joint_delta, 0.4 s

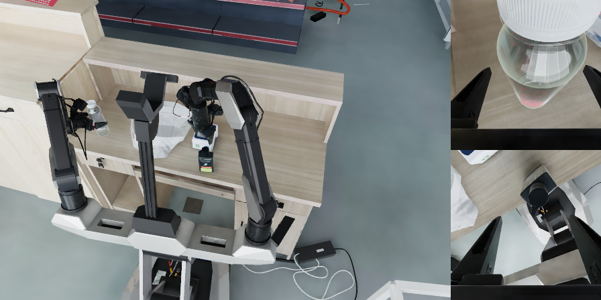R joints 52 115 -97 57 -20 84, 280 -80 212, 13 -1 -99, -58 -82 -6, 74. L joints 34 128 -33 -72 -53 24, 398 457 106, 81 -35 -47, -40 -92 0, 105. Camera -519 -312 1112, 63 11 -77, 18 -98 0

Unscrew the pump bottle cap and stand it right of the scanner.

R482528514501513635499 L584427552573431560501
